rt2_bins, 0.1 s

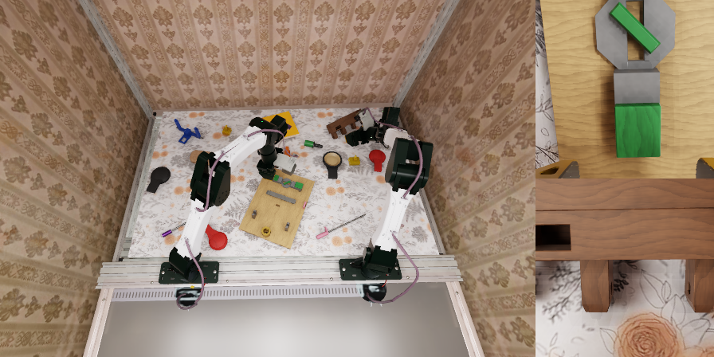R 563 -349 45, 63 41 -66, 53 -85 -2, 82. L 360 9 73, -8 -17 -98, -92 39 0, 48. Camera -169 16 958, 49 2 -87, -1 -100 -3

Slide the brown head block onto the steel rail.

0 131 130 125 128 128 128 28 128 128 128 128 128 128 120
